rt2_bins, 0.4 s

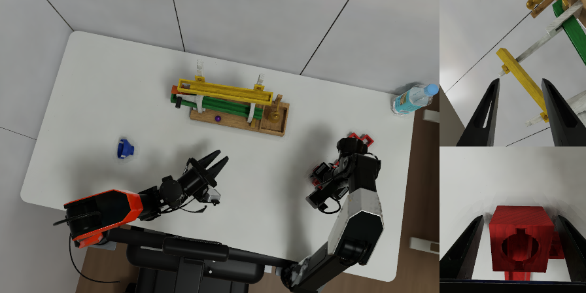R 295 -342 18, -14 9 -99, 58 82 -1, 71. L 295 -14 149, 80 -60 -4, 38 56 -73, 44. Camera 163 -35 1047, 17 3 -98, 21 -98 1

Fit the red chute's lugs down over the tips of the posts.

0 128 127 128 128 129 127 173 128 128 128 128 128 128 134
